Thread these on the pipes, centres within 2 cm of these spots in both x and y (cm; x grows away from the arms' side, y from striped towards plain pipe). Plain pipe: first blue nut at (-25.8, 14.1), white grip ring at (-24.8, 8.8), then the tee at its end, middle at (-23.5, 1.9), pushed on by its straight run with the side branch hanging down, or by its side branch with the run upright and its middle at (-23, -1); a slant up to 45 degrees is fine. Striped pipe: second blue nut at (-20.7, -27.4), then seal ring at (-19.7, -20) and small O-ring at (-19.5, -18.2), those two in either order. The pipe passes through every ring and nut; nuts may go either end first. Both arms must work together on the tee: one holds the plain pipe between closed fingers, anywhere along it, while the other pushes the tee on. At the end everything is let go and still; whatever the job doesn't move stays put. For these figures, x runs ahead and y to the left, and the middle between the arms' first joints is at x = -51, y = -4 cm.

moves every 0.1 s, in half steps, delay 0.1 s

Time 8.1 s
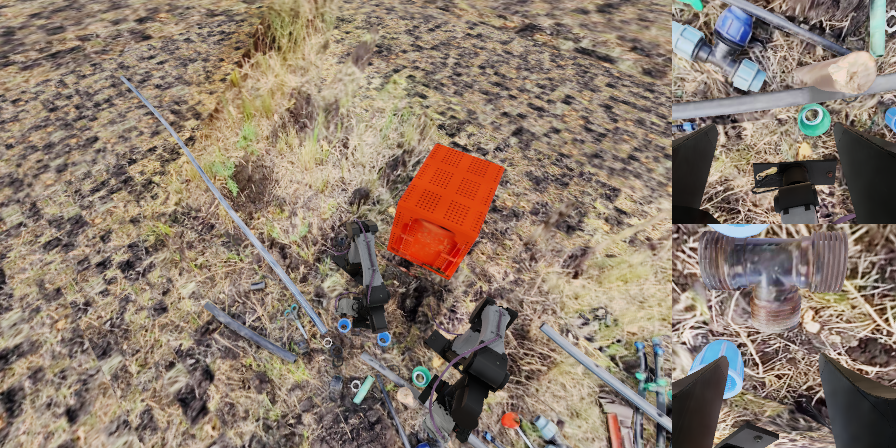C554 R537817358482598505505496600069 L575762272465588468431498572087

R507504499
R507504499
R507504499
R507504499
R504504499
hold
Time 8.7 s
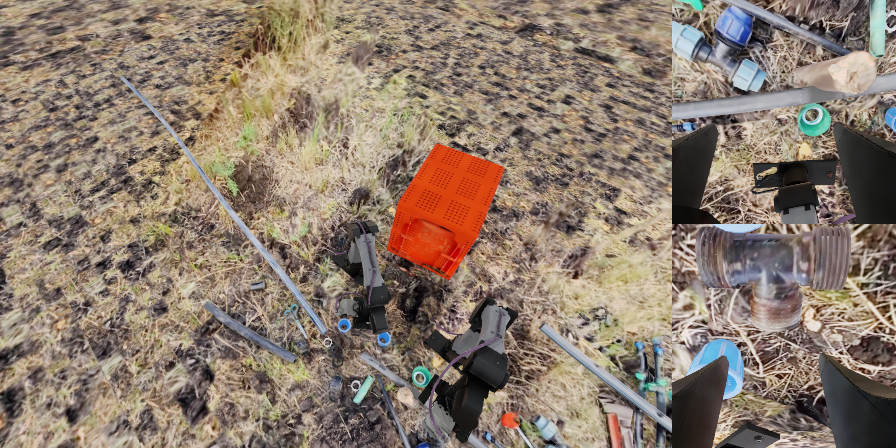C554 R538817358482598505506496600069 L575762272465588468431498572087

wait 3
R496514504500502503500
R491528506503502506500
R489536508503502506500
R486540506503502506500
R484536504
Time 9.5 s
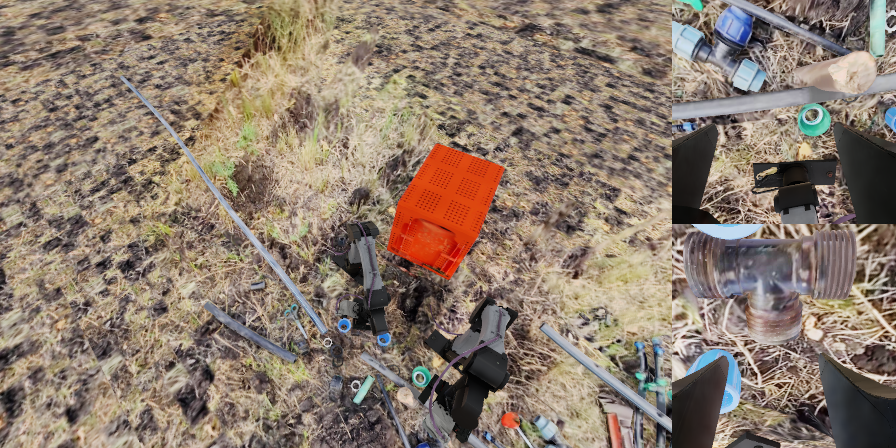C554 R538823358482598506506495600069 L575762272465588468431498572087

R483532503
R484526501
R486516503
R486512500
R484512498
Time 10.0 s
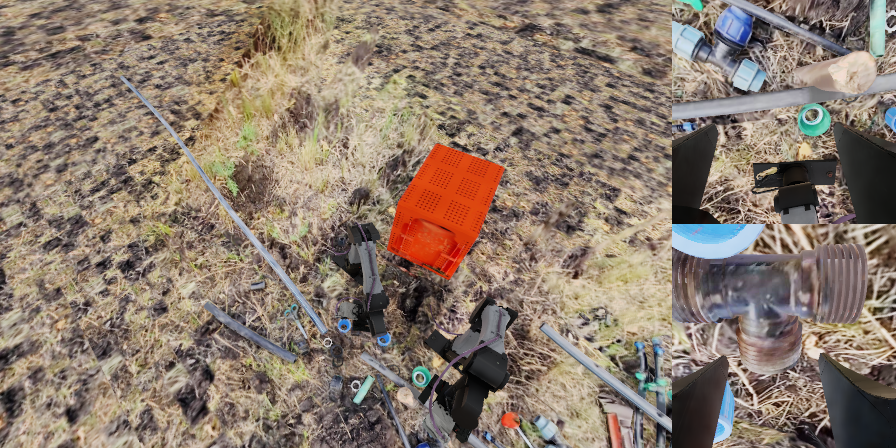C554 R538828359482598507506494600069 L575762272465588468431498572087

R484516498
R484518501
R483518500
R483510500
R483504500
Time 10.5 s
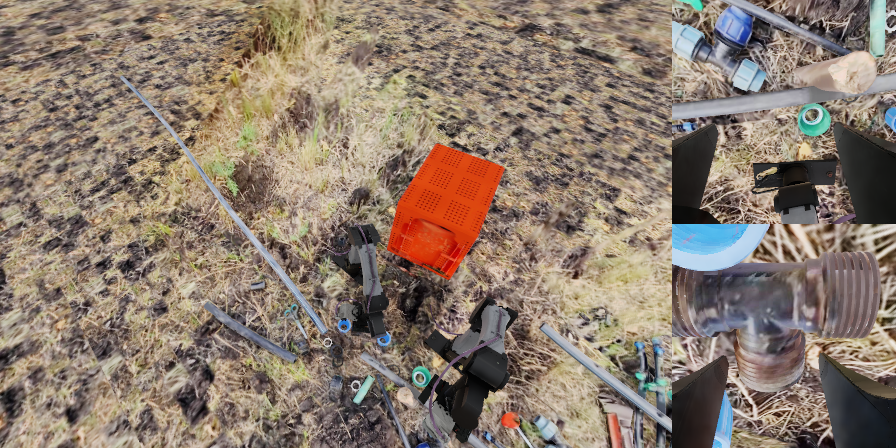C554 R538832359482598506506495600069 L575762272465588468431498572087

R483502500
R483502500
R483502500
R483502500
R483502500
R486502500
R490500501
R494500503
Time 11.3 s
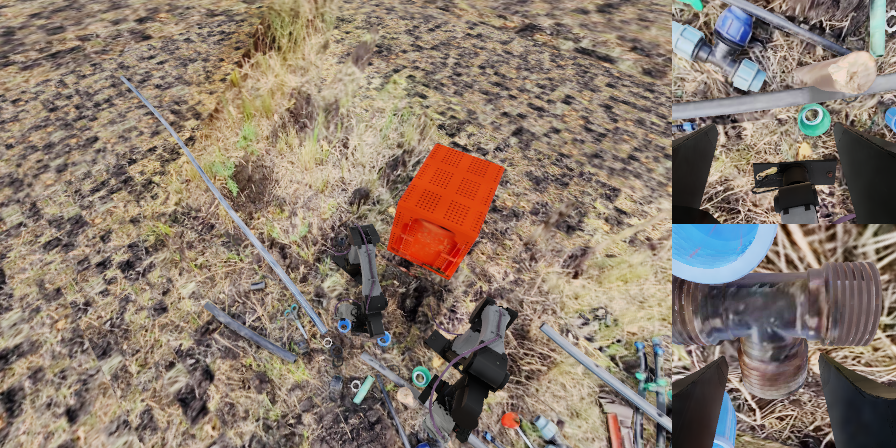C554 R536832359481598506507495600069 L576762272465588468431498572087

R496500501
R494500500
R494500500
R496500501
R496500501
R494502500
R494500500
hold
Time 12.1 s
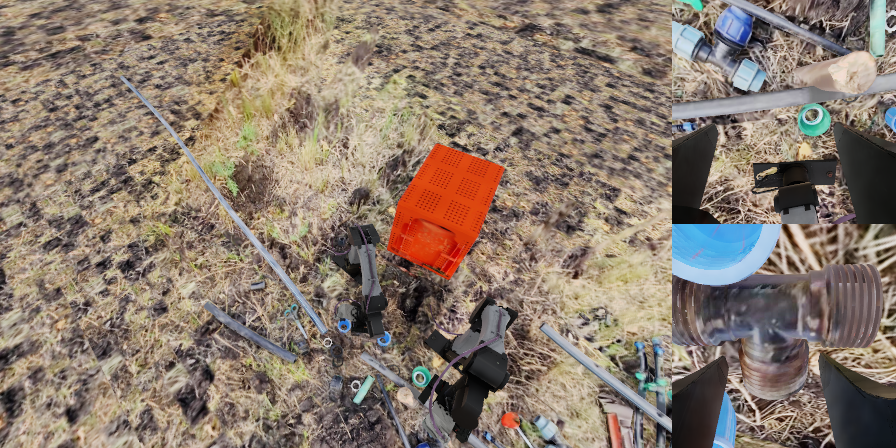C554 R536832359480598506507496600069 L576762272465588468431498572087

hold
hold
hold
R501500501500500500460
R501500501500500500460
R504500504501500499460
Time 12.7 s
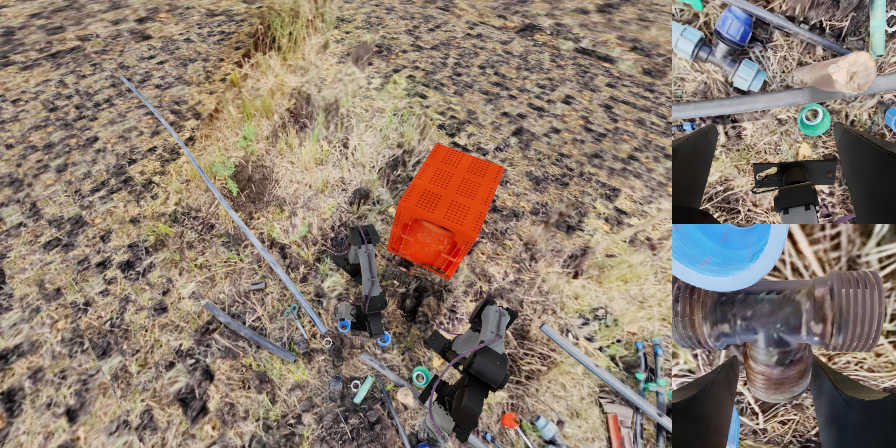C554 R535832358479598505507496600040 L576762272465588468431498572087

R507500504503500497461
R506500503503500497461
R506500503503500497461
R513488507 L487514524496502504500
R523476512 L476526546491504508500
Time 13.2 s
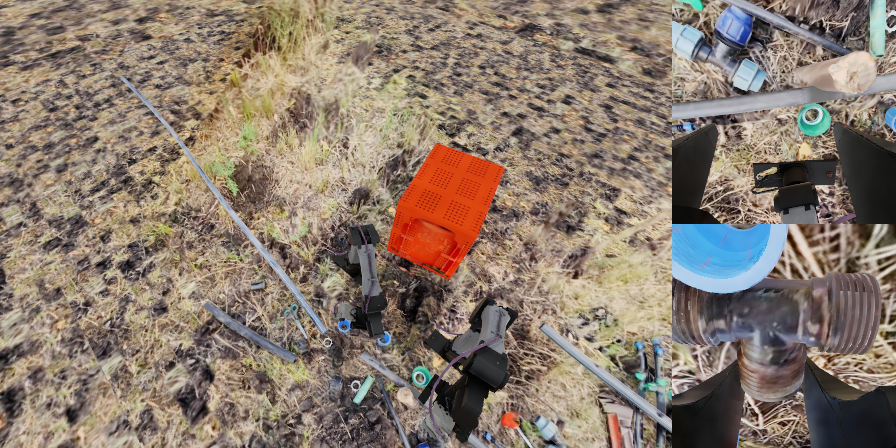C554 R535832359478597507507495600040 L575763272464588468431498572087

R525472503 L477522554490502510500
R525460500487500496490 L480514559487498513500
R523448506482500496490 L477520559486496514500
R521436513479502496490 L474532568489498514500
R515452510484502496490 L487520547493494510500
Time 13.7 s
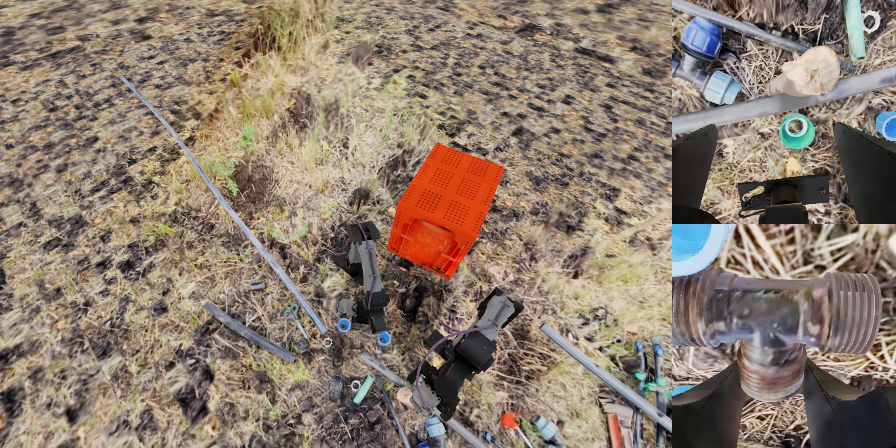C554 R536826365478597508506493600039 L568771286455582465437499578087

R508468520486504497490 L487522544491492511500
R500478534486502500490 L477526545489494514500
R495476547484502501490 L475534561487496515500
R498476527484502501490 L487522541490492513500
R484484521486502503490 L488524537490490513500
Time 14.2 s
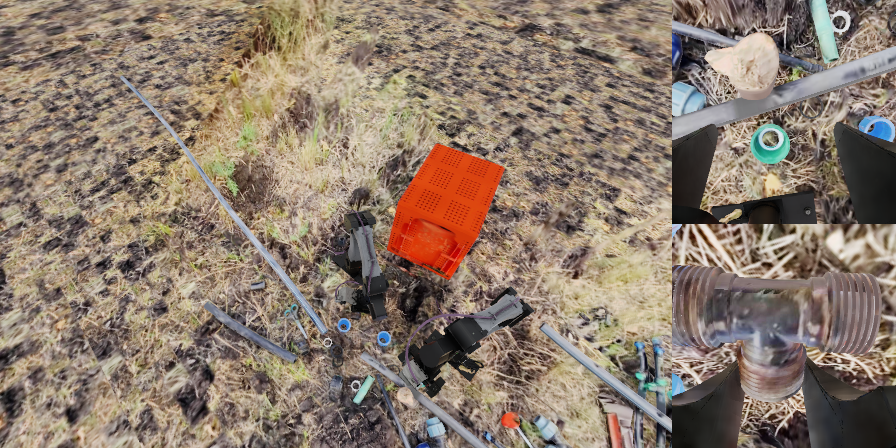C554 R535823374477597505507496600039 L562778298448577463441499581087

R472492522487504504490 L481528541487490515500
R460494531487504504490 L478538552486494517500
R467492515487502504490 L487524532489490514500
R465496515489500503490 L490526530490488515494
R459500518490498504490 L484530535489490520494
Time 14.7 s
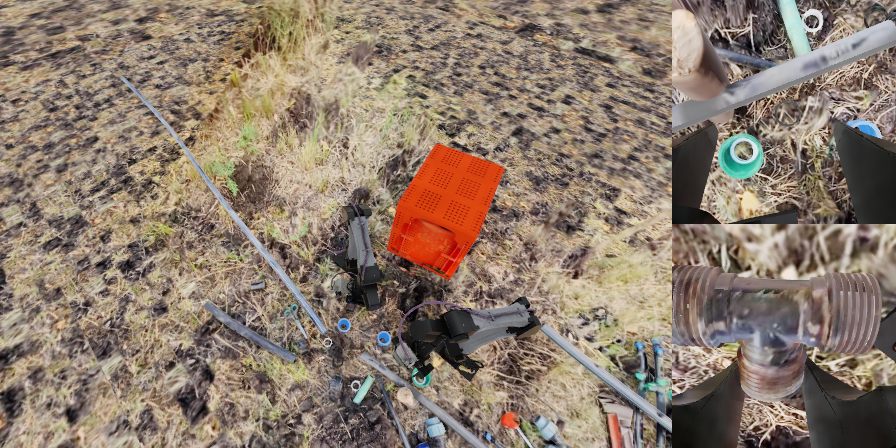C554 R529824382476597505510498599039 L557786309440569459443500582085

R452502522489498503490 L481540547487494521500
R465498510487496504490 L488526528490492518500
R470502504489494503490 L488528525489490520500
R470506501489494503490 L484530532487492524500
R466510505489496503490 L483542542486496523500
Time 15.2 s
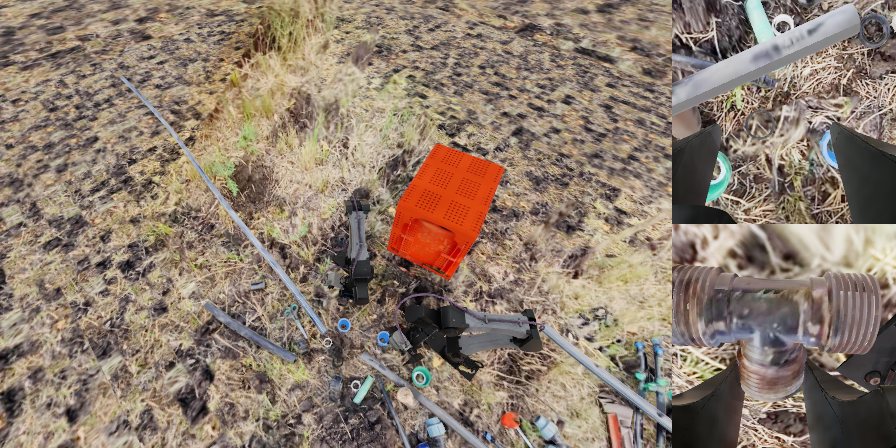C554 R522827388475597505512498599039 L553795321431559459448499585082

R475504500489494503490 L490530524489492517500
R485506493490494504490 L487528524489492520500
R490510487490494504490 L483532534487496524500
R490512487490496504490 L484542544484498521500
R490508487491498503490 L493536527486496514500
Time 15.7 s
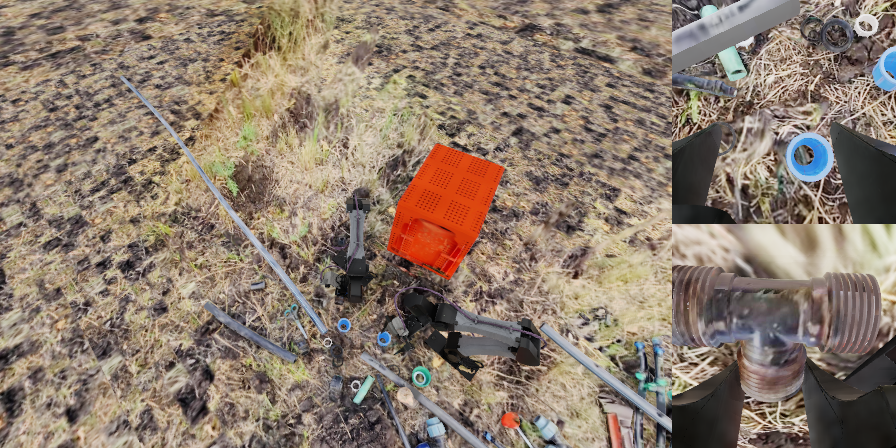C554 R519831391475597503510499599039 L549803332421546460453496588082

R493500484491498503490 L496530516487492513500
R494496483490498501490 L498526510491492514500
R494496483490500501490 L498526510491494514500
R494496483491500503490 L503524506491494511500
R494496483491500503490 L503518503493494510500
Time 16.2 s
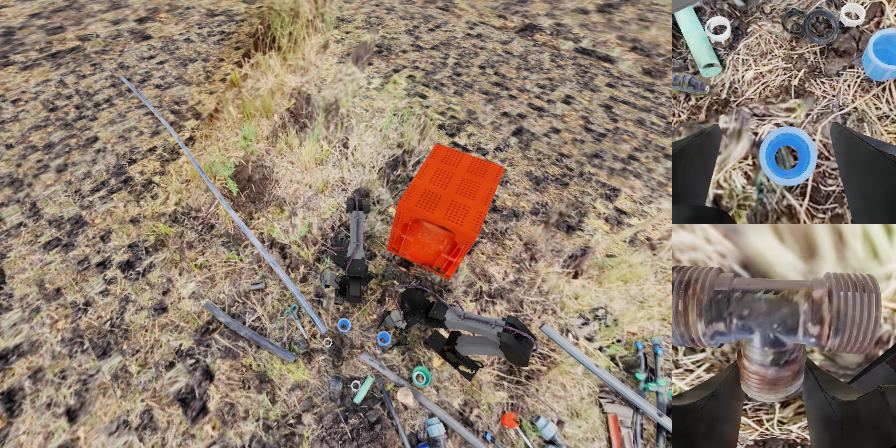C554 R519831391475597503509499600039 L547811337418539458454499589082

R496496484491500503490 L501512501494494508500
R494496486491500503490 L501510501496496507500
R496496490493502501490 L500508503496496507500
R499496496 L500510503496496507500
L501510504496496507500
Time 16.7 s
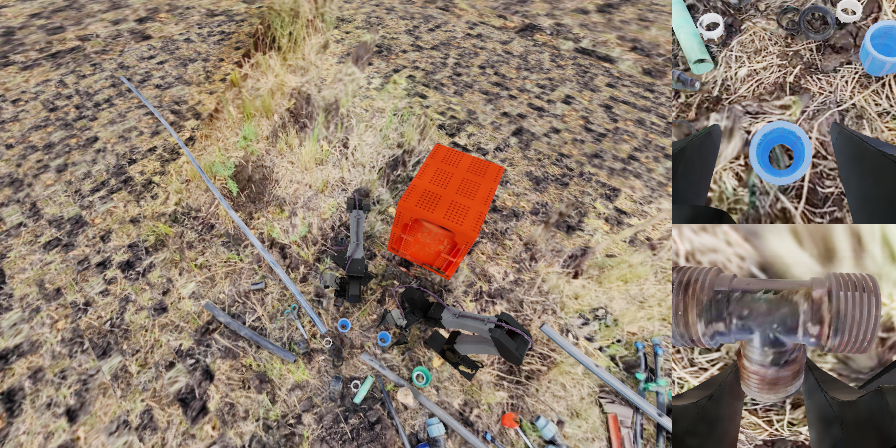C554 R518831388474596499509504600039 L547814339417536458455499589082

L503506500496496504500
L501502496499496504500
L500496494499496504500
L501498496
L501496496
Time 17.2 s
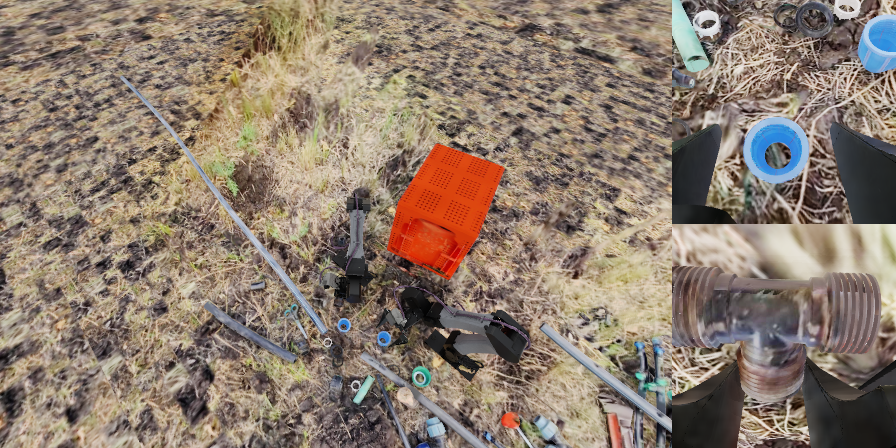C554 R518831388474596499509504600039 L547816340416535458455499589082

L501496496
L501498496
hold
hold
hold
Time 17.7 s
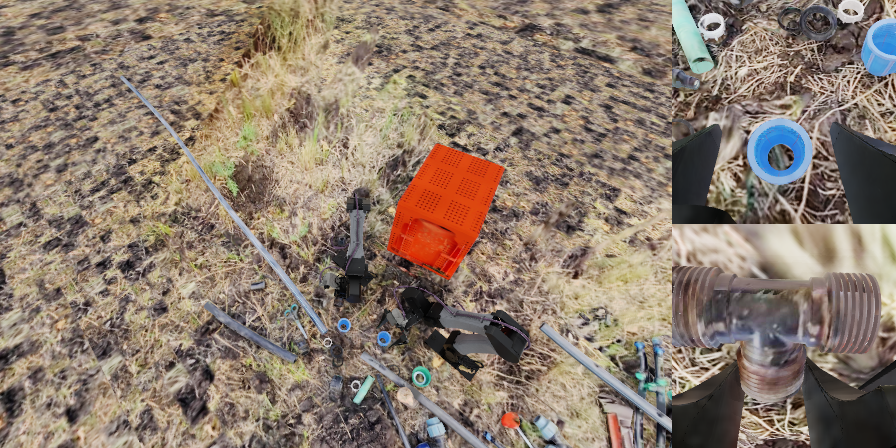C554 R518831388474596499509504599039 L547815339417533456453500588082

hold
R501500499500498500530
R501500499500498500530
R501500499500498500526
hold
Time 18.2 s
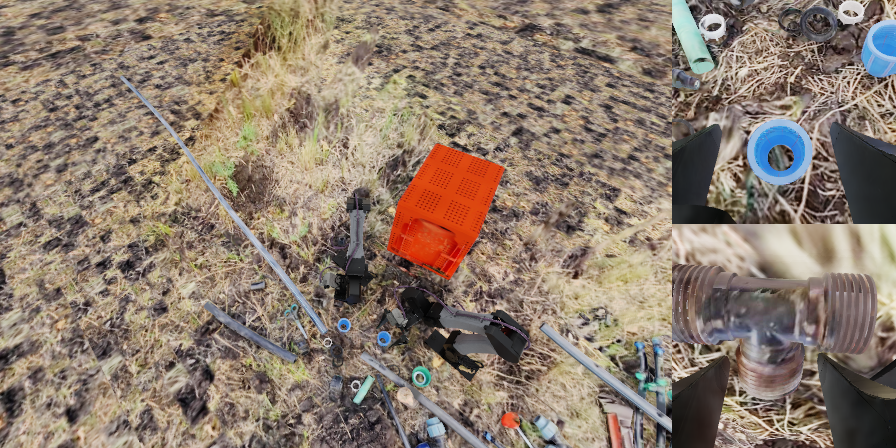C554 R518831388474596499509504599068 L547815339417533456453500588082

hold
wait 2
R501480499 L496518504
R503460497 L491534506497498500500
R490434493497500503500 L497550503
R477422488494498506500 L501552499
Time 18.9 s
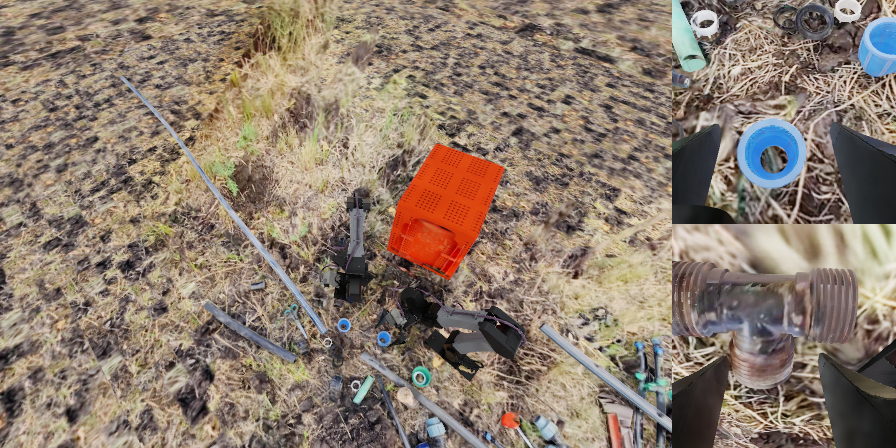C554 R518826390474597501509501600068 L546820340416533456453499588082

R477440488494496506500 L501534496
R460448497499494507500 L501528496
R448450507504492510500 L500526497
R435442508504490513500 L501532496
R431436509503486514500 L503524494
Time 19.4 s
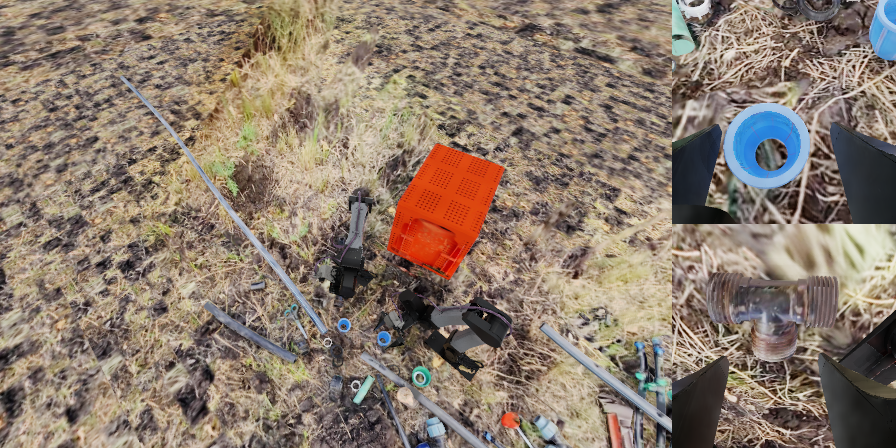C554 R511814389470595501511503599068 L546827340416532456453499588082

R431436515504484513500 L503512494
R432434516506482514500 L500502497
R453454512507484510500
R455452514507484510500
R450446515506486509500
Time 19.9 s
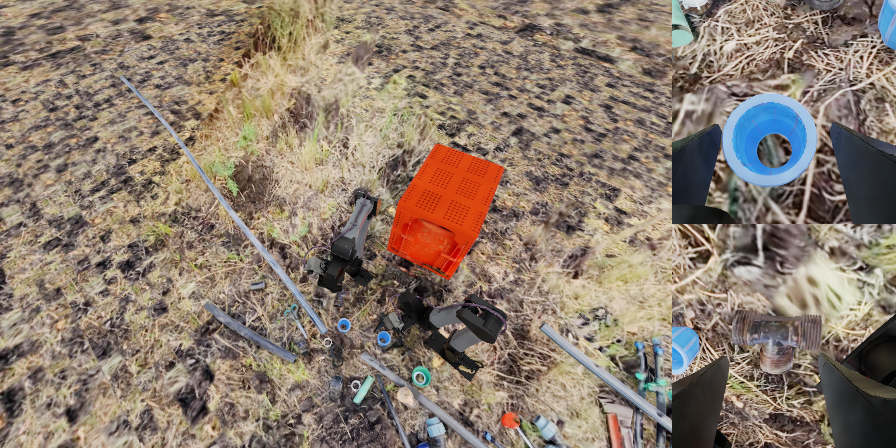C554 R499803392464593500507503600068 L547829340417533455453501588082

R440434516504486510500
R456452512506486509500
R457454517507484507500
R453448521506486509500
R443438522506486511500
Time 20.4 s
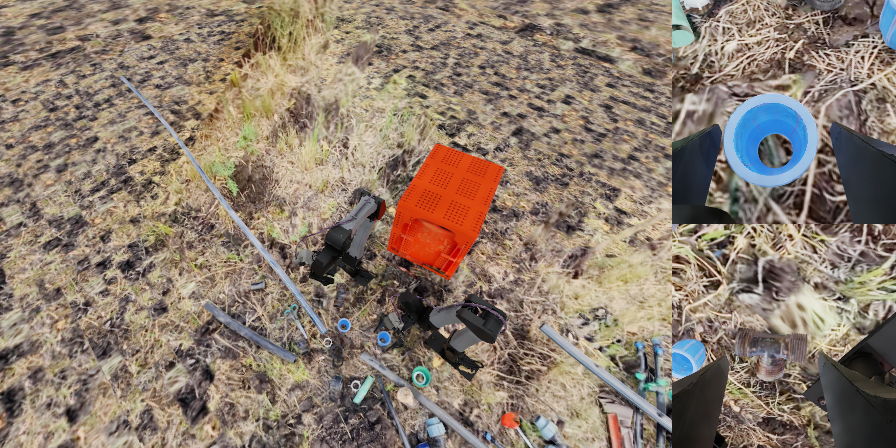C554 R489792395458591500505502600068 L547829340417533455453501588082

R460454514504486507500
R460456517506486506500
R455452519506486506500
R445440521504486507500
R463456514503486506500
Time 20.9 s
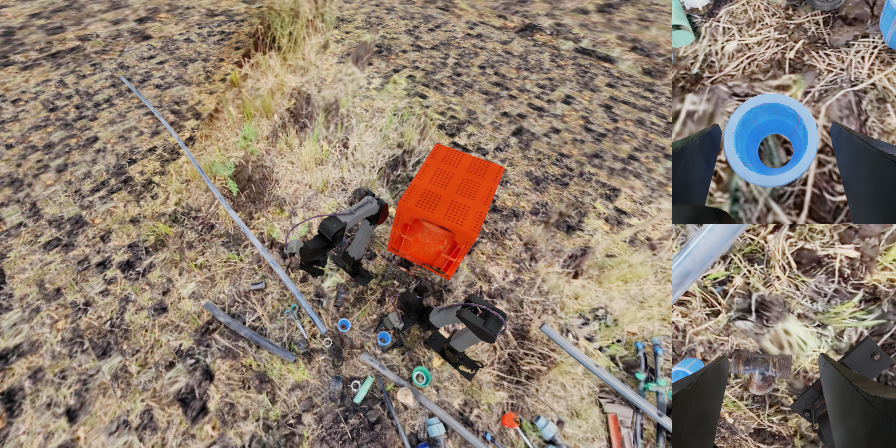C554 R478781399451587501502500600068 L547829340417533455453501588082

R465458512503484506500
R457452514501484504500
R449444514501486507500
R462458510501484504500
R470466507501484501500
